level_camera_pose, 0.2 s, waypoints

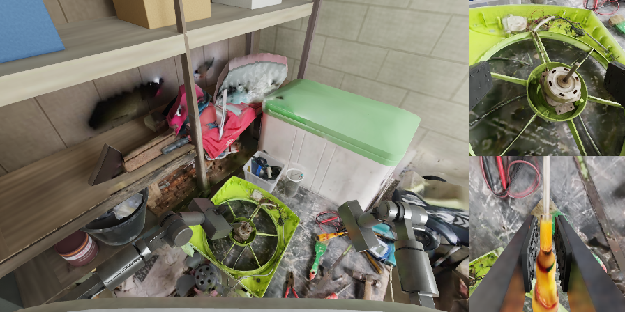R 451 857 467, -1 96 29, 20 29 -94, 13. L -5 810 517, 62 64 46, 60 0 -80, 94. Base. Camera 1023, 1 67 74, 100 -1 0
R613714367499596529520529406013 L499702379562564546560500420094 B500500500

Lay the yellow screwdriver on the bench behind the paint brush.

R613715366499596528520528406000
